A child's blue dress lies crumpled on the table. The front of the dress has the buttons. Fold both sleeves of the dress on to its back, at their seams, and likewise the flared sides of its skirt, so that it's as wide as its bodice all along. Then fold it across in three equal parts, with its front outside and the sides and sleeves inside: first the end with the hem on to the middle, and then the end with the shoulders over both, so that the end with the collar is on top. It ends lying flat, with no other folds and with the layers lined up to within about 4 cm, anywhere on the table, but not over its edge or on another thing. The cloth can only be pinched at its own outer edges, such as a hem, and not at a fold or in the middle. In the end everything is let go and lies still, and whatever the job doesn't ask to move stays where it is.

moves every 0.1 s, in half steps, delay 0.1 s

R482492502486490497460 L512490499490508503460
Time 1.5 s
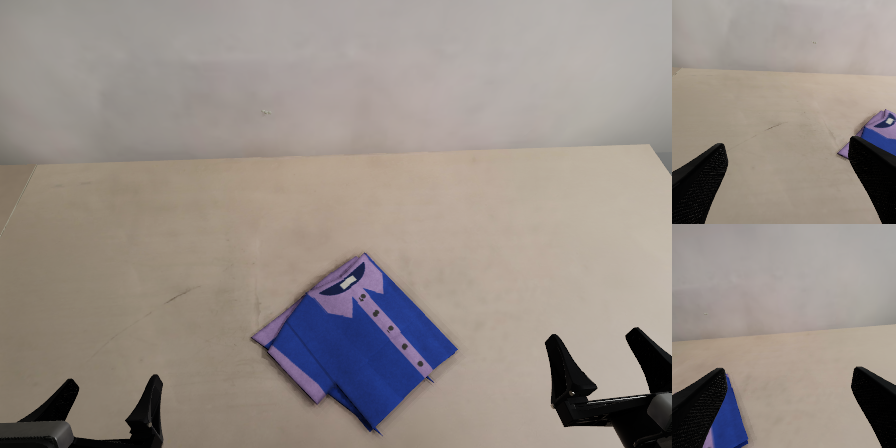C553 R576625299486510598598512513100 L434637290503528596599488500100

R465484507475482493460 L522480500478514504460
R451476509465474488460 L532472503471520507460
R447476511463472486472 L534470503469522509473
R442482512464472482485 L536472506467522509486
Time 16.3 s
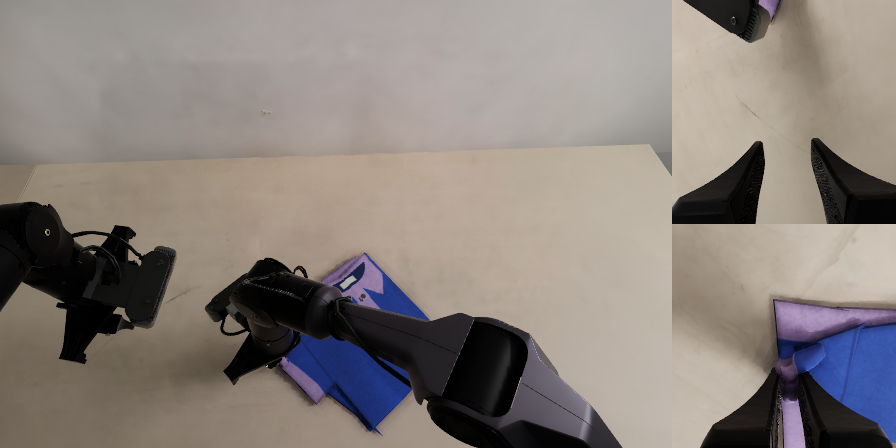C553 R477675311495600503571502571013 L433638315505598518484519403038

R502500500500500500489
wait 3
R506480499504500502490
R512460499505500507490
R512444501509502511490
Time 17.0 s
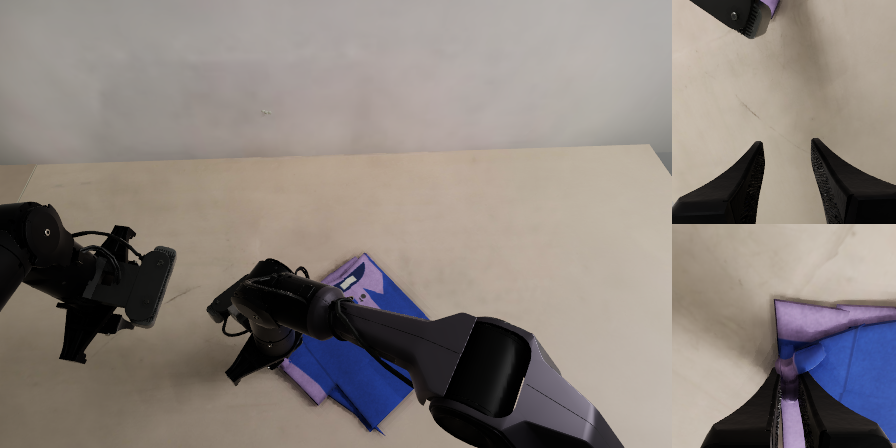C553 R478674311495600502571502571012 L433638315505598518484519403038

R507434507511502515490
R501450510509502513490
R497470512507502509490
R497486512506502505490
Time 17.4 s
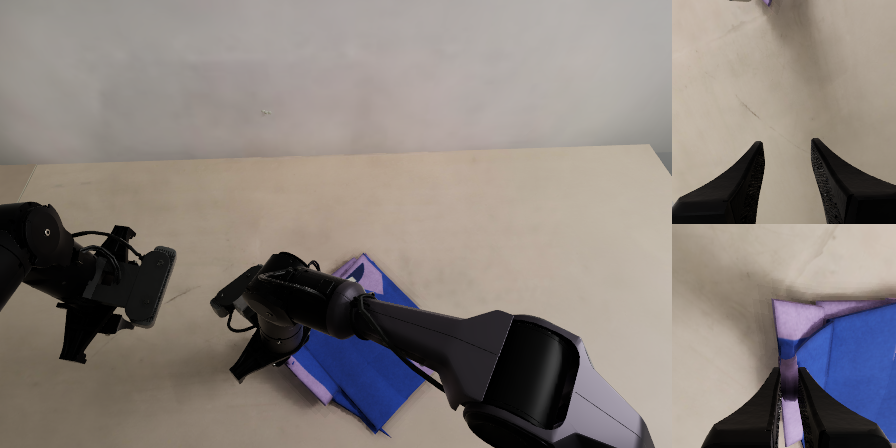C553 R480666310491599505571503571012 L433638315505598518484519403038

R497492510
R497490512
R495490512
R495490512
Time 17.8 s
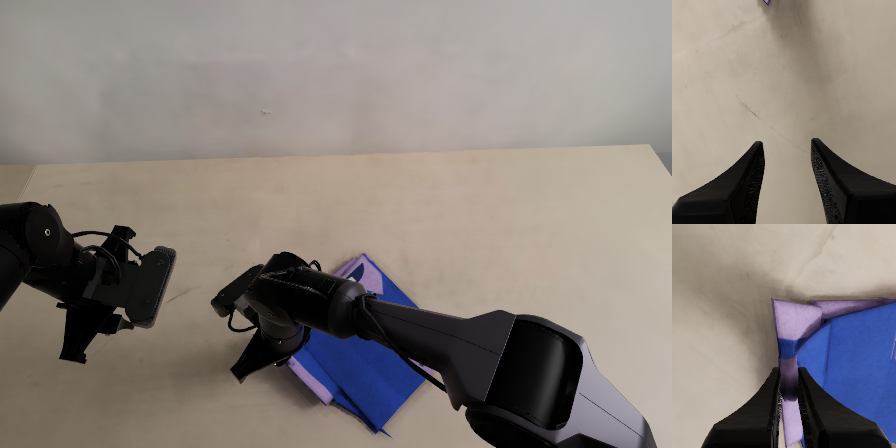C553 R480667310491599505571503571012 L433638315505598518484519403038

R495490512
R495490512
R495490512
R495490512
R495490510
R497492508
R497494506
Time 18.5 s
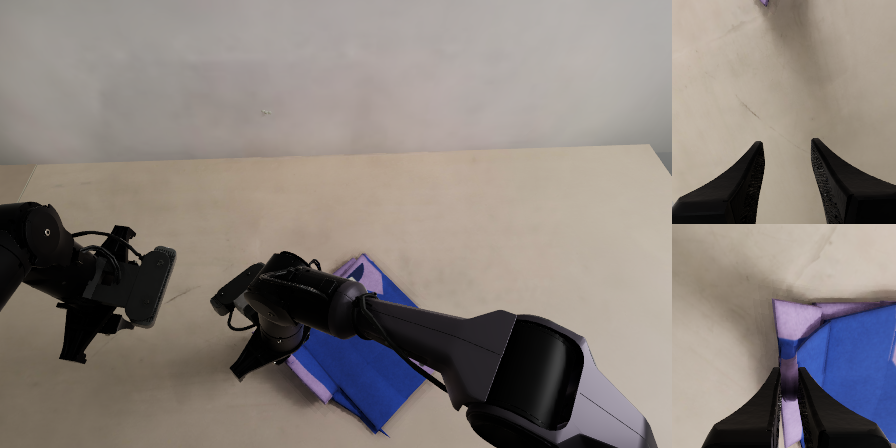C553 R480666310490599506571503571012 L433638315505598518484519403038

R497494506
R497494506
R497494506
R497494506
R497494506
R497494506
R497494506
R497494506
R497494506
R498494504
R498494504
R498496502
hold
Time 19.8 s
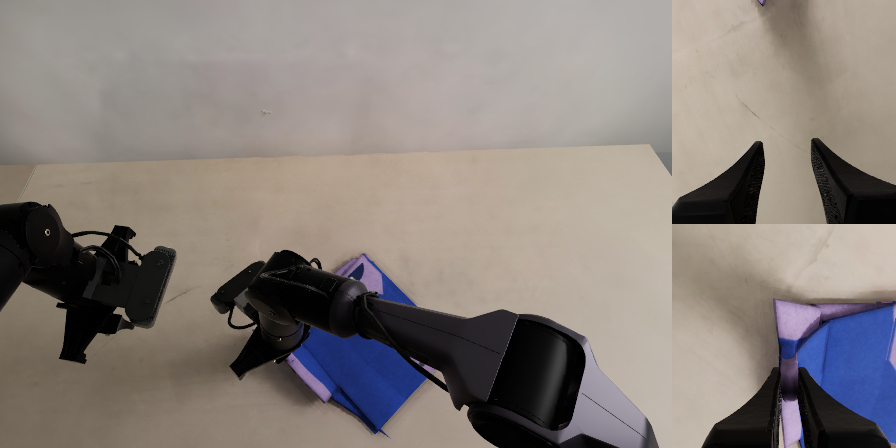C553 R480666311490599507571502570012 L433638315505598518484519403038

hold
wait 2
R494512499496498498490
R492524499495498493490
R492534497493498491490
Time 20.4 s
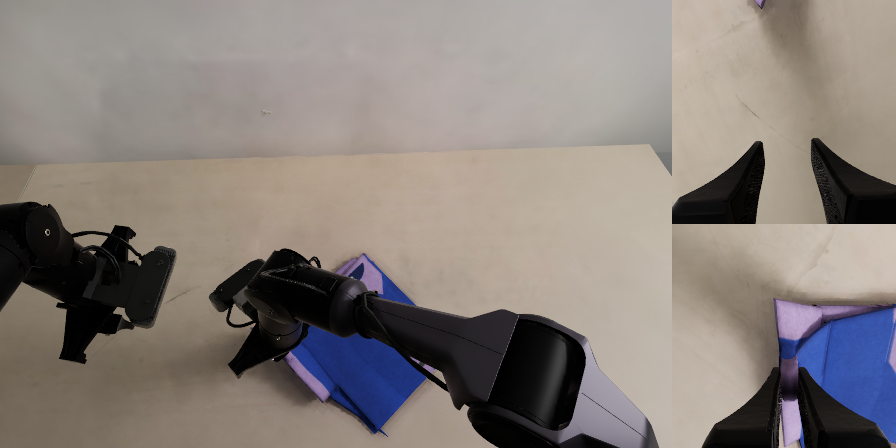C553 R479665312488599508571503570012 L433638315505598518484519403038

R501542492489498487490
R505538488489498489490
R503532488491498491490
R501530490495498493490
